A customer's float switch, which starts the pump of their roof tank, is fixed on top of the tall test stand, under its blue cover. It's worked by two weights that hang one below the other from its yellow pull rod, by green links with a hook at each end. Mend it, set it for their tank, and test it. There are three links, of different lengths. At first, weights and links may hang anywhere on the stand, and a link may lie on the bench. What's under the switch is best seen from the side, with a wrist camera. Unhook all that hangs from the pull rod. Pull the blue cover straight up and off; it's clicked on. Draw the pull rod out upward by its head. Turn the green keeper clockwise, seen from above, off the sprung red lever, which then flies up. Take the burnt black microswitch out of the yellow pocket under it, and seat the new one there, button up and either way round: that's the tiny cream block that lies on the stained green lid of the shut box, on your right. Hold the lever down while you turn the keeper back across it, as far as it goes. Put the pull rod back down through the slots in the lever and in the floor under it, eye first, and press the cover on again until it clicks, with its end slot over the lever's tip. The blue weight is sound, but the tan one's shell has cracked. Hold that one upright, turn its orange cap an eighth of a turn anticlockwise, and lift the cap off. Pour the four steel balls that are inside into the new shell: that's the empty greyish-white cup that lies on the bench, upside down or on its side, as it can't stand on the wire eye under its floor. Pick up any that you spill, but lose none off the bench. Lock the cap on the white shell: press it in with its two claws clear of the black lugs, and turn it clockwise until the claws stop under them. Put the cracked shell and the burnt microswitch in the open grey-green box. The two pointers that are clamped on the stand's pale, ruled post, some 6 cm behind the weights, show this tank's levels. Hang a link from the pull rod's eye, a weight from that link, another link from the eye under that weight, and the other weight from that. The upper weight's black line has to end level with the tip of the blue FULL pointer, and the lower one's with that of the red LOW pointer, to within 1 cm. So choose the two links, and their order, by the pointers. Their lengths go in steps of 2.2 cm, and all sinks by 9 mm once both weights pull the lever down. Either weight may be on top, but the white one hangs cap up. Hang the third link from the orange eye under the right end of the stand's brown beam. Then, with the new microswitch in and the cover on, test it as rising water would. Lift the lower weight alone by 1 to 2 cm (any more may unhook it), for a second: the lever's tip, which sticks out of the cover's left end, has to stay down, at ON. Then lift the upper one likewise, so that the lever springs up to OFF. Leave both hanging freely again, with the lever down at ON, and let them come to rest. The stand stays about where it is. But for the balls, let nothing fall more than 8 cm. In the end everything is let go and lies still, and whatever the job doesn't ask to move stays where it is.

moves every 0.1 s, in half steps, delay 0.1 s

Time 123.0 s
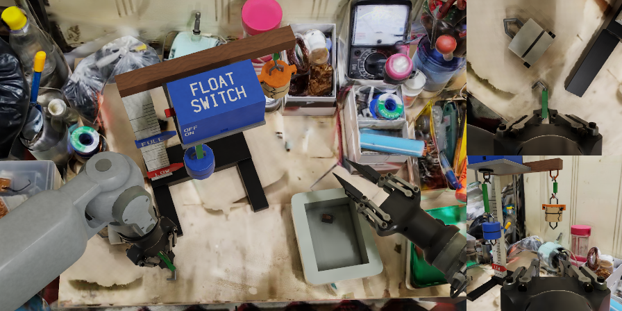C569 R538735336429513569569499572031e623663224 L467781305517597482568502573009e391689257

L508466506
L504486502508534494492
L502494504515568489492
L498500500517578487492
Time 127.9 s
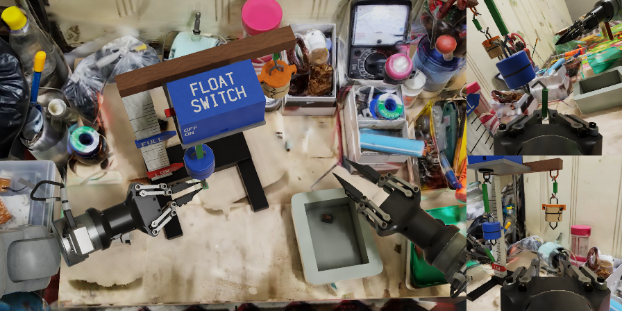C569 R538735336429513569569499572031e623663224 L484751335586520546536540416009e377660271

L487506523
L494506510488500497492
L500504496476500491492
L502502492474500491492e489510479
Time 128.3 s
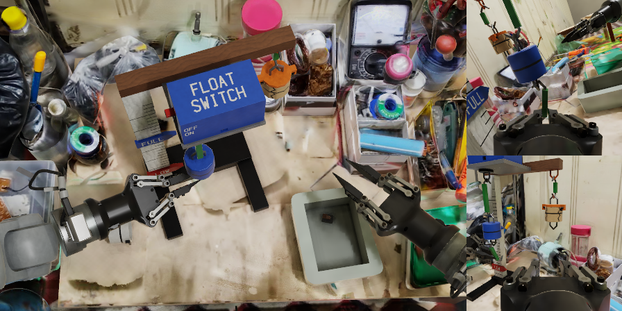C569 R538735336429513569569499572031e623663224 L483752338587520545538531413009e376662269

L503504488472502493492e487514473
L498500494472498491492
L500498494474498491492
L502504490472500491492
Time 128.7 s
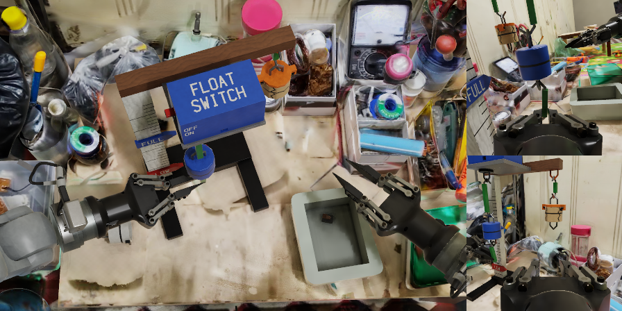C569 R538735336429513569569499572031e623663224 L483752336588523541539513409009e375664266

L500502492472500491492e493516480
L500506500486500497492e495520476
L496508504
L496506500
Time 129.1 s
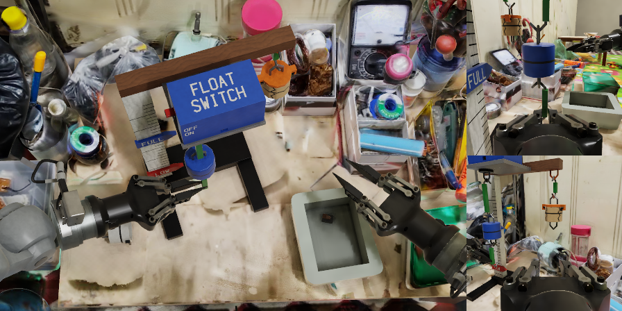C569 R538735336429513569569499572031e623663224 L484753335589525538539498408009e375666264

L498504500
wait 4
L500502498500500500521
L500502498500500500521
L500500498500500500517
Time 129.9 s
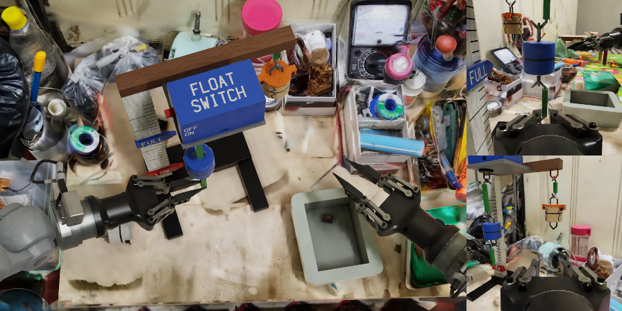C569 R538735336429513569569499572031e623663224 L483754334589525538539498408018e375666263

hold
hold
hold
hold
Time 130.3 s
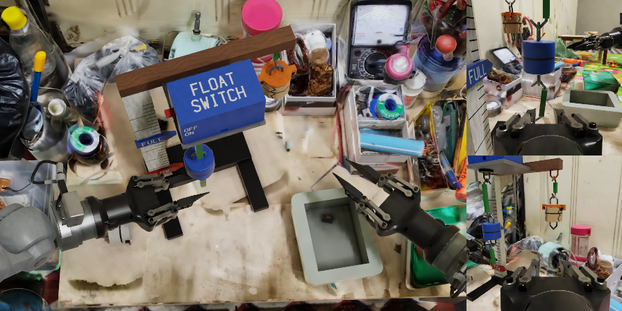C569 R538735336429513569569499572031e623663224 L484754334589525538539498408028e374666263

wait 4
R483488521498498498509 L474492491
R466476543496498496509 L451484480
R470470539500498498506 L457490482
R470472539500498498514 L475488481500490498500e472500455
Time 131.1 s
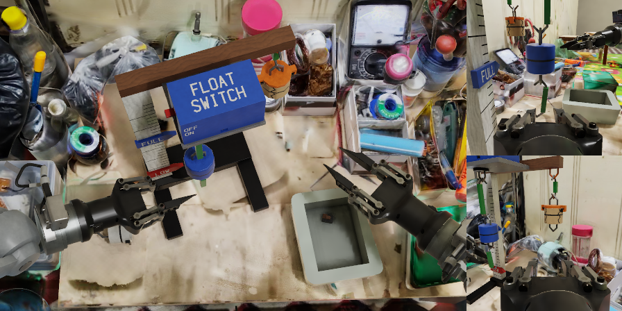C569 R534732341428516568568499573039e622665227 L476752332589525538540498408028e370664258

R464474546496498496513 L479482477502482498500e467502440
R456462554496498498509 L473484471500478498500
R470472535e487522511 L489484481500486498500
R470472535500498498512e485524511 L493484480500486498500
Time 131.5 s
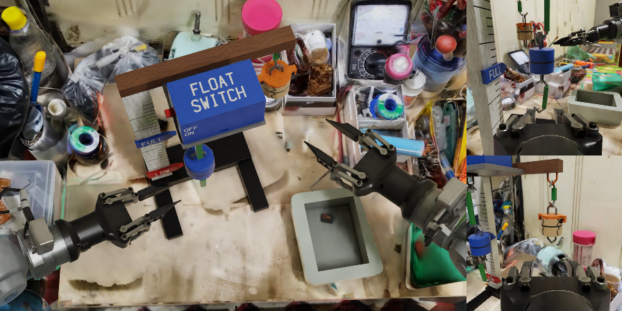C569 R527727350428520566567499574051e620668231 L471749328583524550552499414028e364663249

R464474544496498496512 L487482479502480498500
R457458558498498496508 L483484471502478496500e482504447
R472472535 L495488480500486496500e490510460
R467486533500498500505 L489486479500482498500
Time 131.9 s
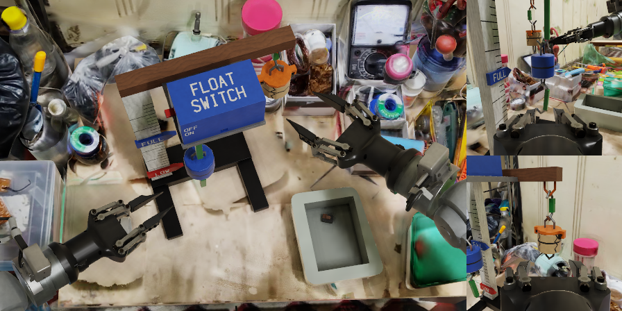C569 R520722359428523565567499575063e617672236 L468747324576522561563499422028e361662242

R458498542496500498505 L479478479504472498500
R462492538 L487486471500478496500
R460506534 L487482469500476496500
R454522540 L473476471504468498500e494510452
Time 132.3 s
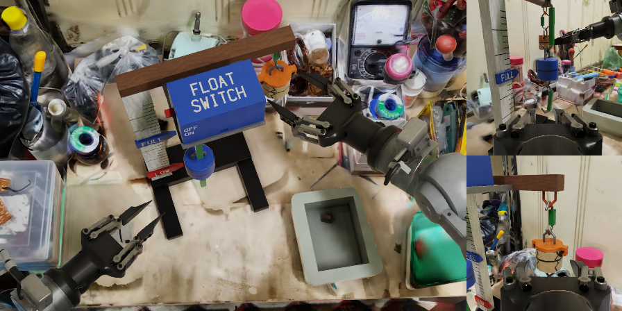C569 R513722366428525564566499575067e612677242 L463742321562520576577501436028e359662235

R467514529 L476476459502466496500e496516448
R488506509e484518505 L474474463502464496500
R504504502e494508496 L476472463502464496500
L476476463502464496500
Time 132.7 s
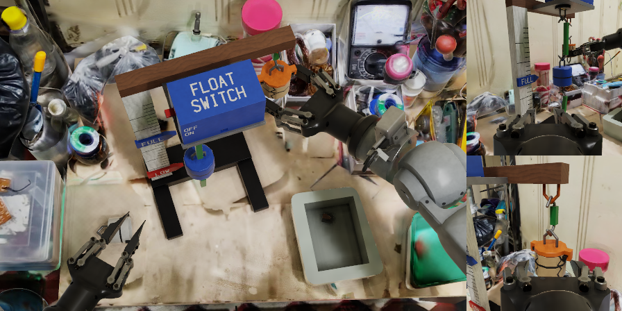C569 R509723369428525564566499575067e608681245 L456737314540516590591502459028e359665228

L491486478500480496500
R502504500 L491488480500482496500e509522472
R502504500 L479484481502476498500e511526468
L487488475500478498500
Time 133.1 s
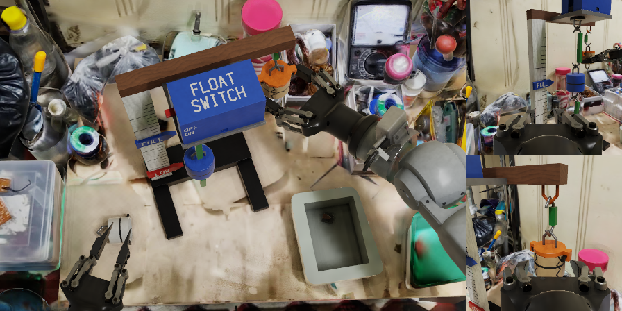C569 R509723369428525564566499575067e608681245 L452734309524514596597500476028e361669223

L494492490500488500500
L496494490500490498500
L490492490502488500500
L495496488500490500500
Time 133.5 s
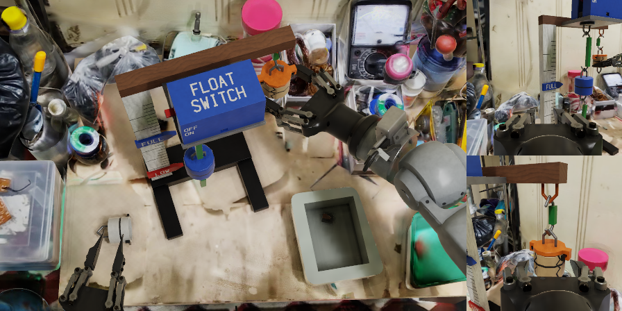C569 R509723369428525564566499575067e608681245 L450732306515513598599500485028e363672220

L494496492500492498500
L494494492502492498500e509514476
L494496492502492500500e509514472
L492498492500492500500
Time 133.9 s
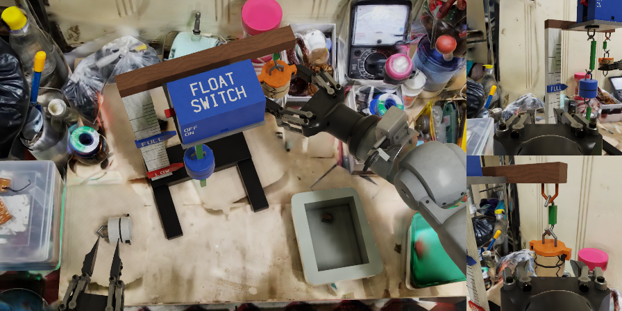C569 R509723369428525564566499575067e608681245 L449731305509512599600499491028e364675218

L494496494500492500500
L498498496
Le503504488
Le501502488
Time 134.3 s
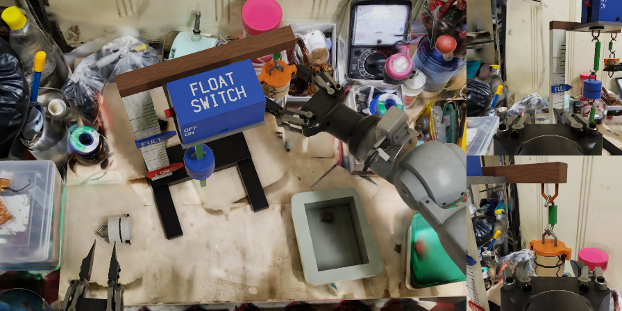C569 R509723369428525564566499575067e608681245 L448730304505512599600499495028e365676215

hold
hold
hold
R500500500500498500460
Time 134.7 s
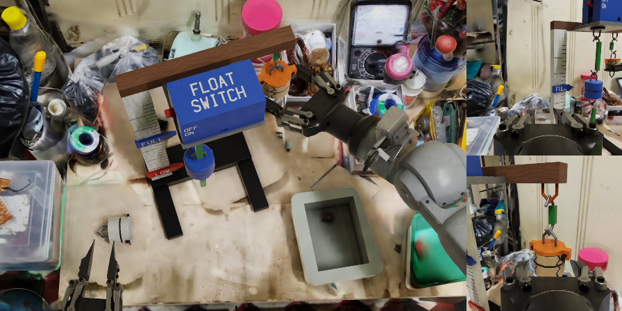C569 R509723369428525564566499575067e608681245 L448730304505512599600499495028e365676214

R500500500500498500460
R500498502502500500460
R500496502502500500460
R498496502500500500460
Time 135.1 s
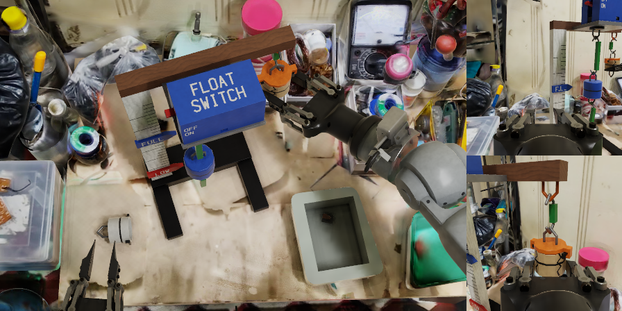C569 R509724369427525564566499575046e608681245 L448730304505512599600499495028e365676214

R498496502500500500460
R498496500
R498496500
R498496500
R498496502
R498496502
R500496502
R500496502
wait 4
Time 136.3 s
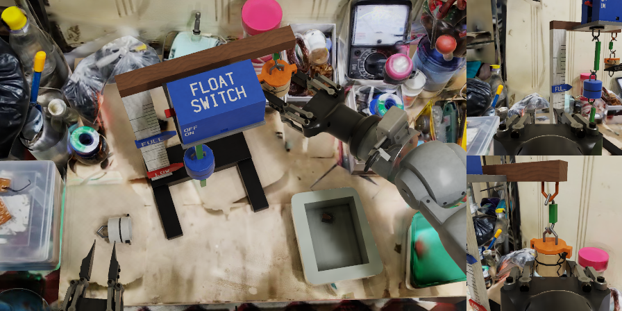C569 R509724369427525564566499575046e608681245 L448730304505512599600499495028e365676214

hold
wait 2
R500496492 L522496501490512506500
R501494486498500502490 L542490502479524511500
R503496480486500499490 L548478504479526511500
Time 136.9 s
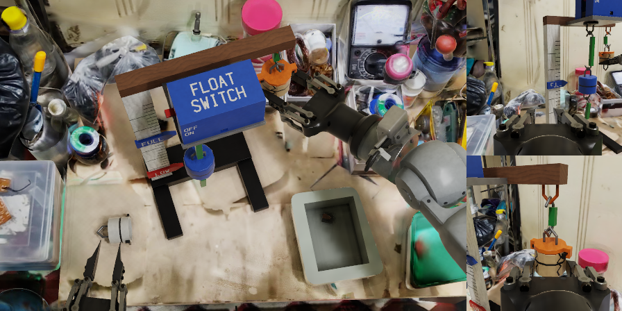C569 R509723368427525564566500575046e609680245 L452731304513521597599504486028e363673216

R507496482476500493490 L552478502479526511500
R509486486474500491490 L552480500477528511500
R507486488474500491490 L550478500479528511500
R507486488476500489490 L548476504481526511500e488474509
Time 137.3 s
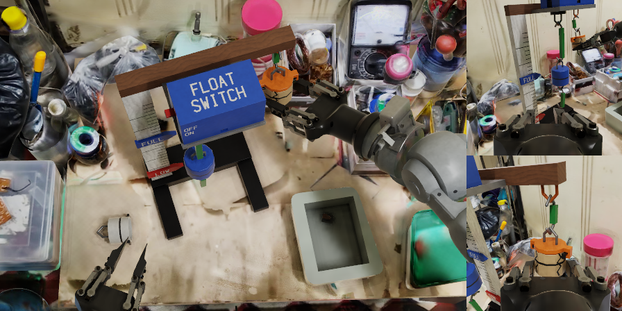C569 R510724365429540558566511574046e611677245 L461729304527536589594508468028e359666220

R507486486476500489490 L550478504479526511500e491482512
R507486486476500491490 L548476504479526511500
R507488488474500491490 L550474506481526511500
R504486492486500495490 L550474506481526511500
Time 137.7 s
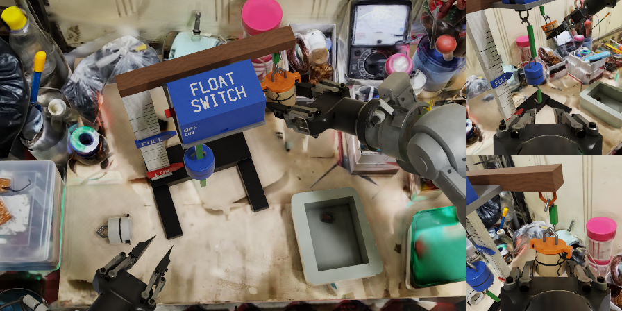C569 R511723361432556548567520571046e613673249 L471727303539554574585510448028e358662224

R500482496e518466511 L552474506479528511500
R505490486e526456503 L546476508481528511500
R513496479 L542476510481526511500
R498518462504496500490 L528484509481524511500
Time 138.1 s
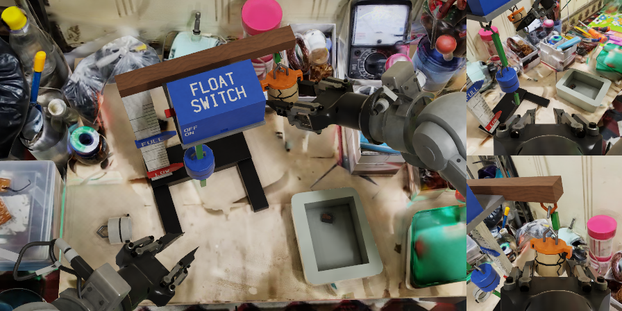C569 R512719359433558547567522571046e616668250 L482723303548571552570506428028e360661237

R482534449512492505490 L516488511483524511500
R486538453506494502490e513488481 L500500506490516510500
R486536453506494502490e511488484 L500508510494512508500
R482536453512492505490 L506518502490512508500e512450555
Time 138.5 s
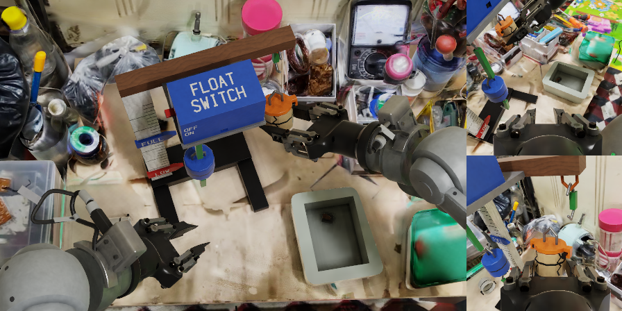C569 R509724352430553548564519574046e618666246 L485722304550577540560502420028e361652252

R477554437510490506490 L505516512492512508500
R486536457504494504490 L504512508494506504500
R488534459504494502490 L505522512
R482534453512492505490 L516532511e520486539
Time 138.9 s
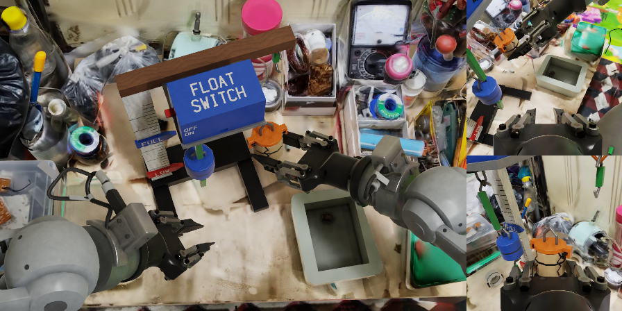C569 R506730343425545548559514579046e619667242 L487725306550581532554500416028e364645262

R477552435510490506490 L519538513e526482547
R486538457504494504490 L508526510
R484532459506496504490 L498512504
R474528451512494505490e491526474 L498502504e505472516
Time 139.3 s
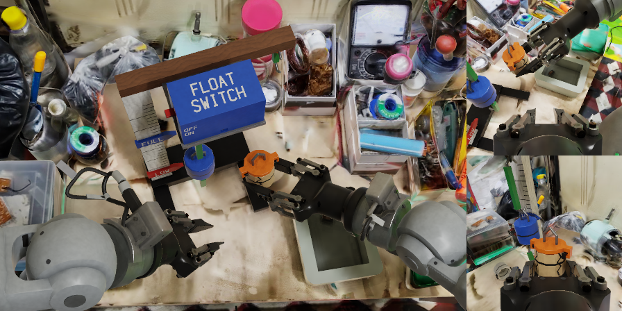C569 R502737334421539547555510583046e618669238 L490730307550581532554500416028e368643268

R469544433510492504490e487532469 Le507462522
R480522463506496506490 L496502502
R475510467506496504490 L496502500
R462504452510494504490 Le507472516
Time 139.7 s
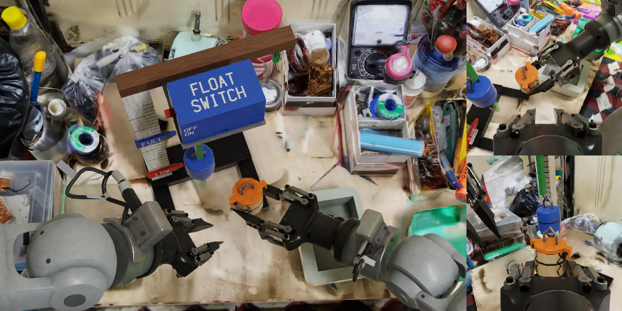C569 R497742325418534546551506586046e617673234 L490730307550581532554500416028e369639270

R453506438508494506490 Le511464521
R468504457504496506490
R473498467504498504490
R473494471
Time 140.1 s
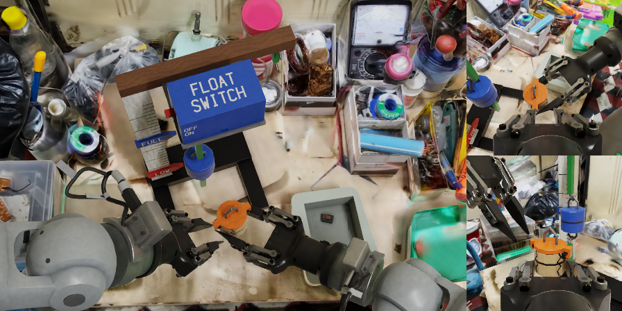C569 R491743316416529546549503587046e616675232 L489730307549581532554500416028e370634273

R470494465502498504490 Le511470517
R475494473504498504490 Le513464521
R483496479
R485496481502498502490
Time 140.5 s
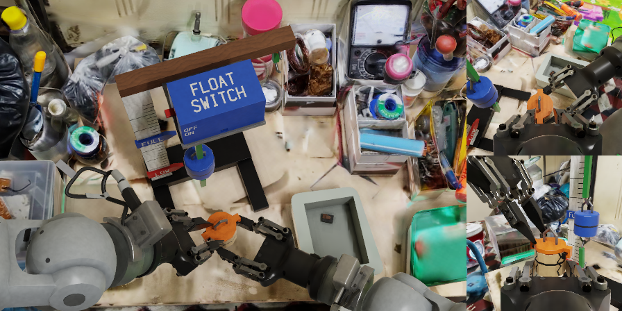C569 R487742312415527546548502588046e615676231 L489730307550581532555500416028e371631274

R487496483
R489498485 Le509478512
R489498487e495510488 Le511474515
R489500487502498502490e495510488
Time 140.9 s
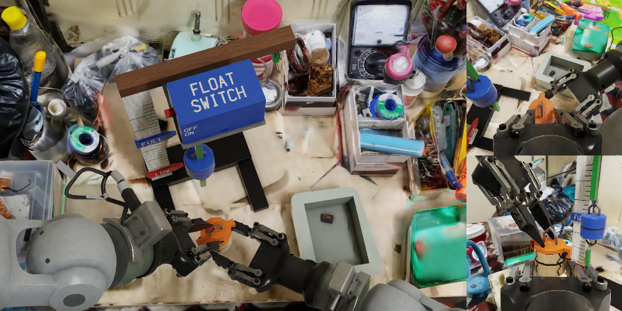C569 R485742309415526545547501588046e615677230 L489730307550581532555500416028e372629276

R488496491
R494498496
R496500496
R496500496 Le506488506
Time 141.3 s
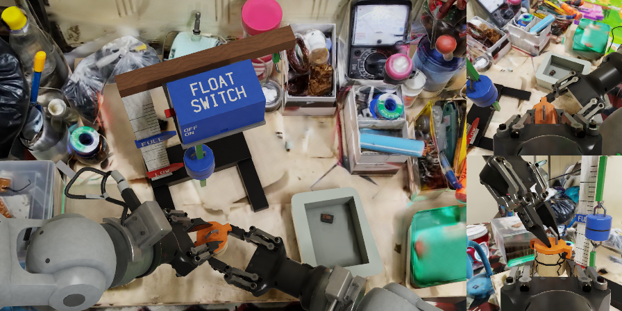C569 R484741308414525545546501589046e614678229 L489730307549581532555500416028e373627276

R496500496 Le506490506
R496500496
R498500496
hold
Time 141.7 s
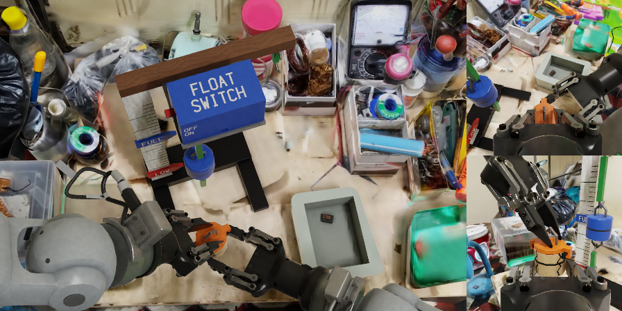C569 R484741308414525545546501589046e614678229 L489730307549581532555500416028e373626277

hold
hold
L500500500500500500472
L500500500500500500472
L500500500500500500483
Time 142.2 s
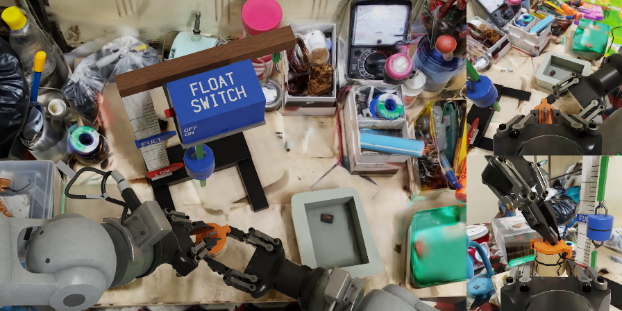C569 R483741307414525545546501589046e614678228 L489730307549581532555500416004e373626277

hold
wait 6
R500500502500516500490 L500500502500486500497
R502500504500532500490 L498500502500470502497
R500502498498536500490 L498502498500464502497
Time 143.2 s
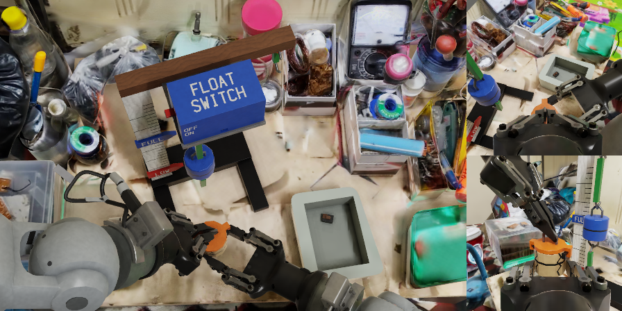C569 R484741308420524555556500583046e613680225 L489730308545581538564500423004e375629278

R500500500498536500490 L500500500500464500497
R500502500498536500490 L498502498500464500497
R498502500498536500490 L498502498500464502497e527552515
R496502498498520500490e472528465 L498494498500482502497e512532507
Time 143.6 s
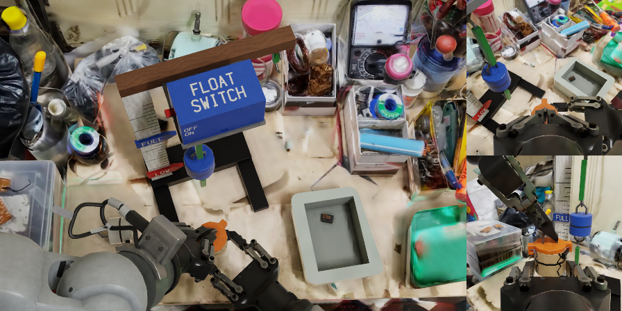C569 R485741309438525574576500565046e609685218 L489730308533581549582501443004e379635282

R496500498498506502490e487512481 L500484498
R500498506 L502476504
R500500502 L502478502
L502482502
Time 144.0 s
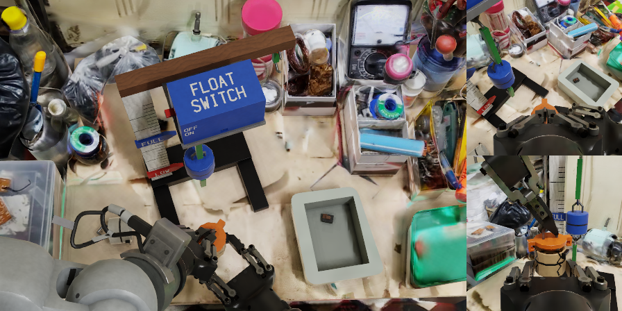C569 R484741309439525575578501563046e607687215 L489727308532581549583501444004e379637282

L502484502
L502486504
L500486504
L500486502
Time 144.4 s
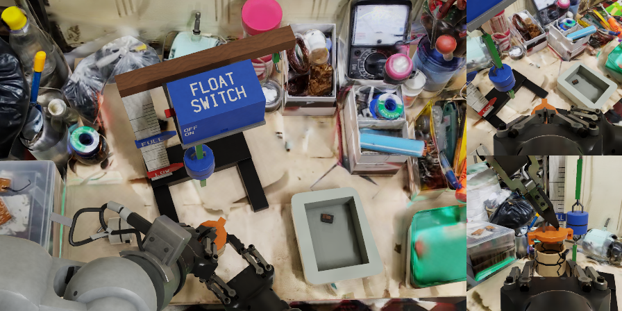C569 R484741309439525575578501563046e607687215 L489724308532581549583501444004e379636282

L500488502
L502494502
hold
hold
